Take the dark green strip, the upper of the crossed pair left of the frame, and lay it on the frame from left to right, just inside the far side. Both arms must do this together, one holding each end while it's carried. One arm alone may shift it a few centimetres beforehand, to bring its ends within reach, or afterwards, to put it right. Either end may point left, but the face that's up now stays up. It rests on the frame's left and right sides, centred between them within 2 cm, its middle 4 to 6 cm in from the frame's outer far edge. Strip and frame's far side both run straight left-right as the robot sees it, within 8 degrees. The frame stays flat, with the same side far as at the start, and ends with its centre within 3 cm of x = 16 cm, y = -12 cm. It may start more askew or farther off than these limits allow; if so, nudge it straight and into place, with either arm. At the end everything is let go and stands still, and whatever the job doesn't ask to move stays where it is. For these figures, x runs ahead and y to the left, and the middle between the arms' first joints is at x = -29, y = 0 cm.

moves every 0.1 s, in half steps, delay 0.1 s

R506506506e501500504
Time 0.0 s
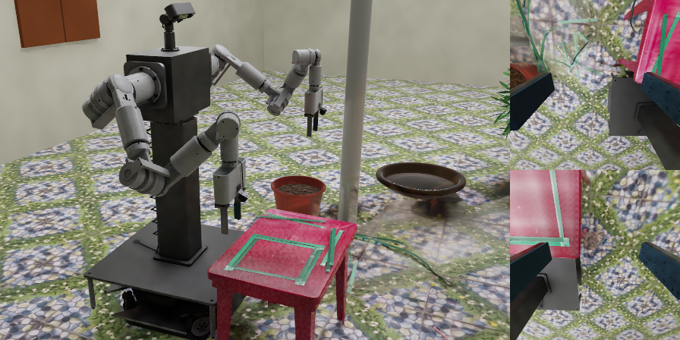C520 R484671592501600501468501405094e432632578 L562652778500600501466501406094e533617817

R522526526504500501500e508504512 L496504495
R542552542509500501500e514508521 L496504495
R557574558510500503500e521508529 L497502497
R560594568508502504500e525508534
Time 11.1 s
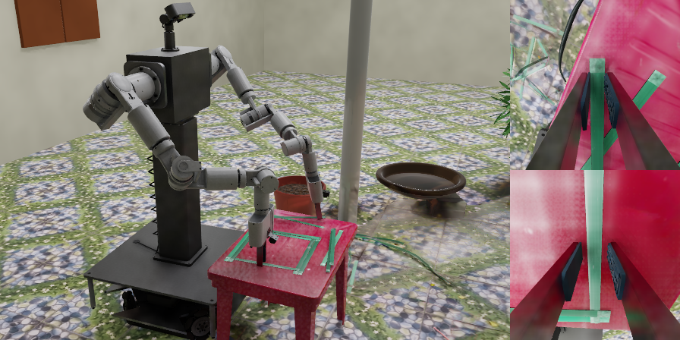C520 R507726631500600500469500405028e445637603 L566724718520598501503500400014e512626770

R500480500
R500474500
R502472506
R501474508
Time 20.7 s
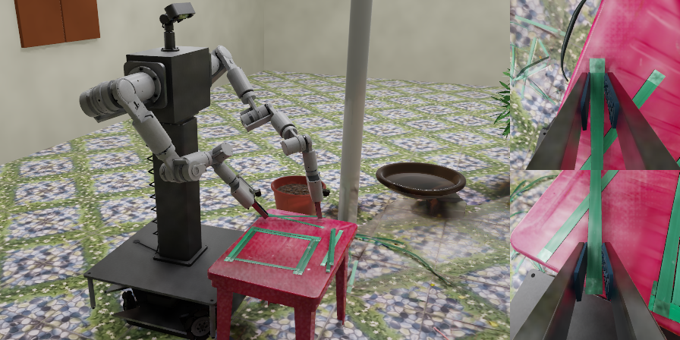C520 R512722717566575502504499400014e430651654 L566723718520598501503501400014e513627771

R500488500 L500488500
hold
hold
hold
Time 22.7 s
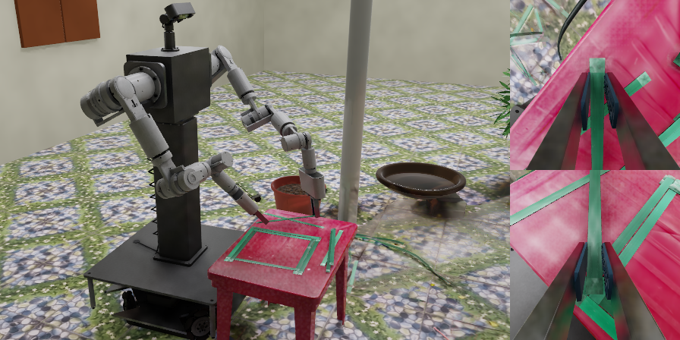C520 R512720698564575517534492406014e433653622 L563721716516599498534493406014e513628773

R502500470497488499490 L494500496496488501500
R502502480497492499490 L497500497498492501500
R502502480497492499504 L496502495498492501500
R504500475497490499500 L495500491496490501500
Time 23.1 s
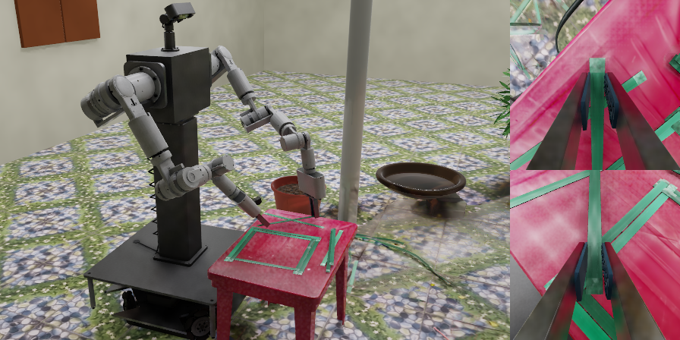C520 R512720692563575520541490409014e434650614 L561721715515599497541491409014e513629774

R504502469497488499490 L493500492494488502500e505502509
R505500471497488499490 L494500494496490501500e505502509
R505500471497490499504 L494500494496490501500
R502502482497494499500 L496500495498494501490
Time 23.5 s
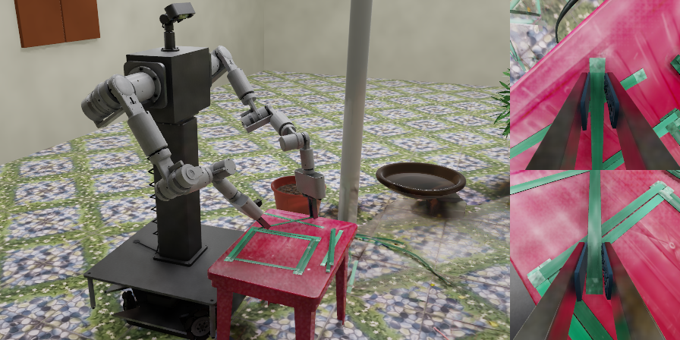C520 R513720687562575524549488414014e435647606 L560722713514599495549489414014e513629774

R502502482497494499490 L496500495498494501490
R504500475497490499490 L494498489496490499504
R505500471497488499504 L495500491496488499500
R505500471497490499500 L493502492494490502500
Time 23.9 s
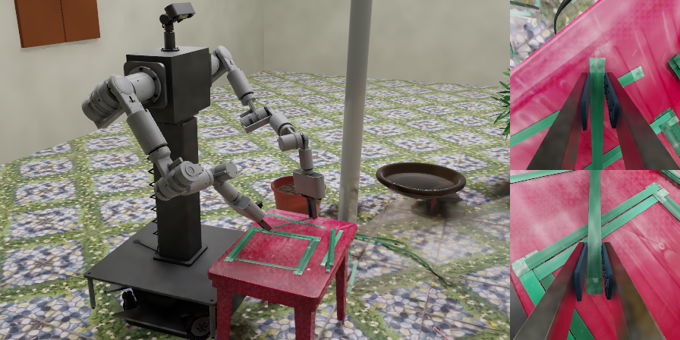C520 R514720683561575527554486417014e436644601 L559722712515599494554487417014e512631774

R505502473497490499490 L493502492494490502490
R507502472497490497490 L492500490496490501490
R506500470497490497504 L494500489496490501504
R506500470497488499500 L493500487496490501500
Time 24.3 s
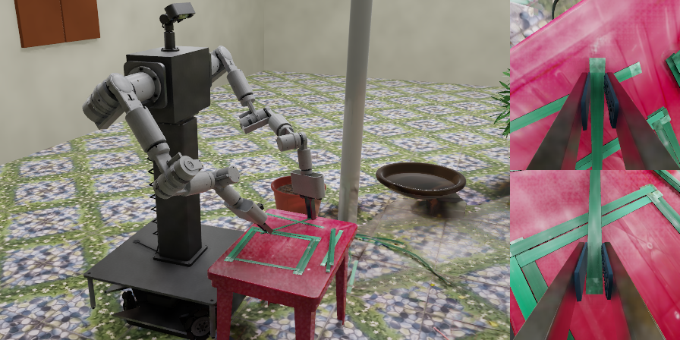C520 R515720677560574531560484422014e437639594 L557722710514599491560485422014e511632775

R507500472497488499490 L493500487494490502500
R507500472497490499490 L494500489494490502500e505500507
R508500474497490499504 L494502489496492501500e506498504
R508500474497492497500 L496500489496492499490
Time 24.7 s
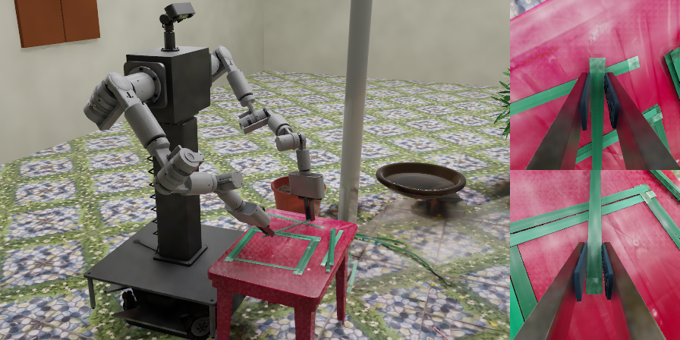C520 R516720671558574535567482428014e438633588 L556722707514598489567483428014e511632775

R507500472499490496490 L493500487496490499490
R507502472499490498490 L493502487496490501504
R507500476497492499504 L495500487494492502500
R508500476497492499500 L495500487494492500490
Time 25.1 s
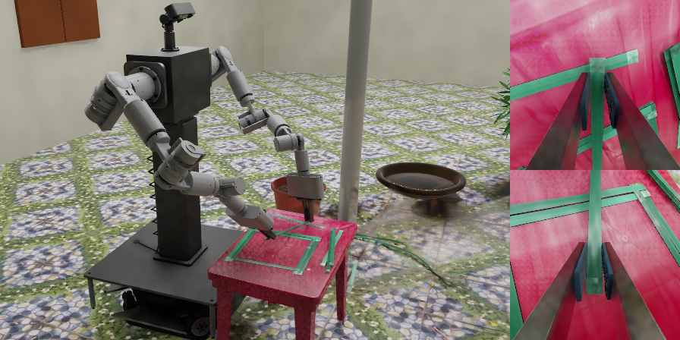C520 R517720666556574538572480433014e440627584 L555722705514598487571480433014e510633774

R510500473499490498490 L493502487496492501490
R510500473499490498490 L495500485496492501504
R509502471497490499504 L496498482494492500500
R509498478499492496500 L496500489496492499490
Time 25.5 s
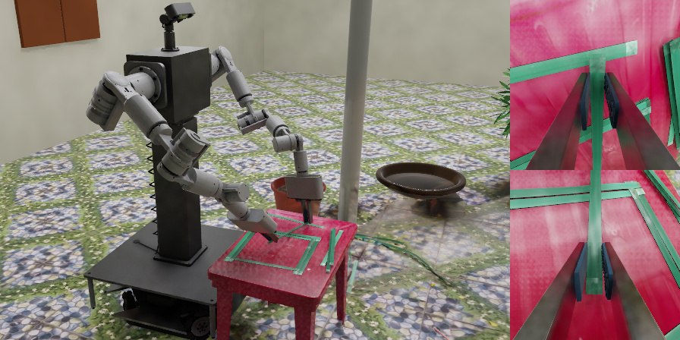C520 R519720660554573541576478439014e444620582 L554722702514598484576479438014e509633774

R509498478499494496490 L496502489496492501504
R508500476497492499490 L495502485494494502500e504498501
R510500473497490499504 L497500484494492500500e503498503
R512498474499490496500 L497500484494492500500
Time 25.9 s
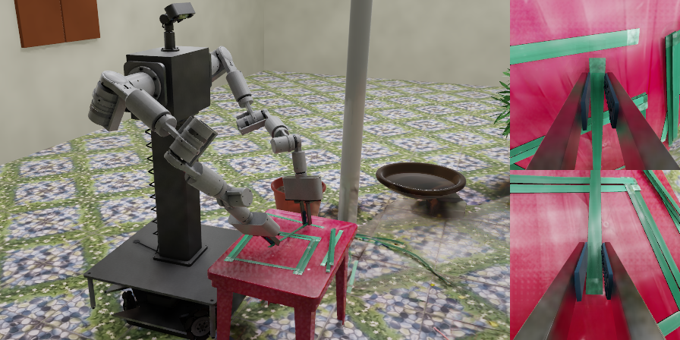C520 R520720655553573544579476444014e450612582 L552722698515597481579477443014e509634773

R510498481499492498490 L495502487496494501500
R509500482499494498490 L497502486496494501500
R512498479499492496504 L498500484494494500500
R510500475497490499500 L496500482494492500500
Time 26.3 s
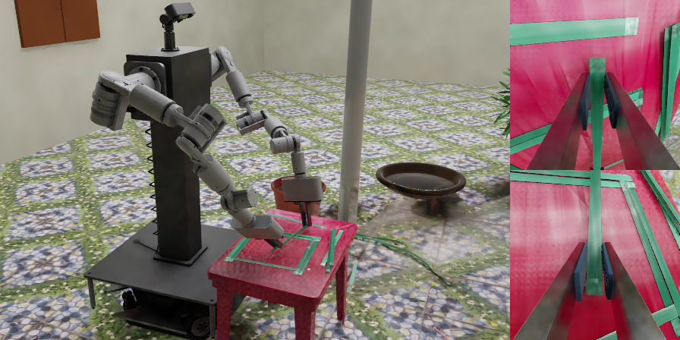C520 R522720650551572546582475448014e457603587 L552722695515596478581475448014e508634773

R510500475497490499490 L497502484494492502500
R509500484499492498490 L497500486496494501500
R509502482499494498504 L497500486496496501500
R510502475499494498500 L498502482494494500500
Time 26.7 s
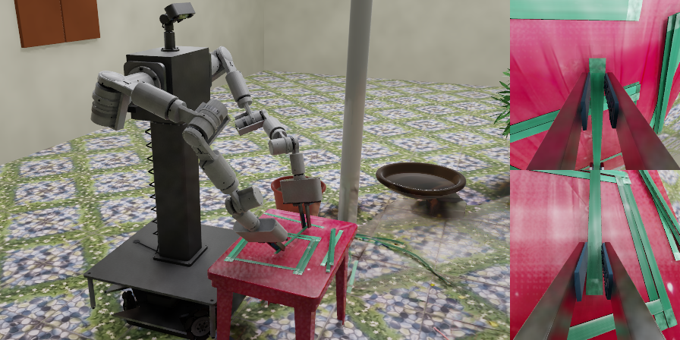C520 R524720645549572549584474453014e461599591 L551722692516595474584474453014e507634772

R508502476499492498490 L497502480494494500500
R507504476497490499490 L498500482494494500500
R507502483499494498504 L499500485496496501500
R507500483499496498500 L500502487496496501500
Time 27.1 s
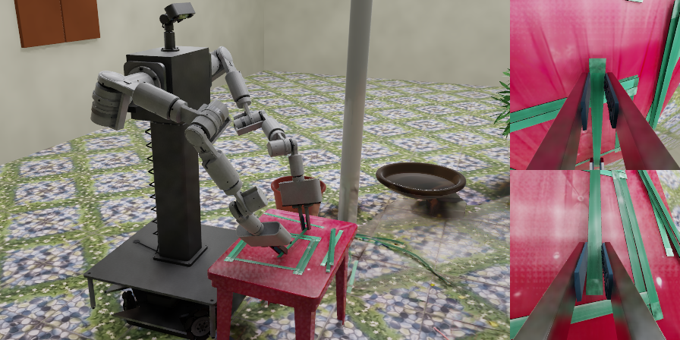C520 R526721640548572550586472458014e462599593 L551723688517594471586472458014e506634771

R508502480499494498490 L498500484494496500500e504496501
R508502480499494498490 L499500485494496500500
R505502483499496498504 L500502487
R505502485500496500500 L500502487496498501500
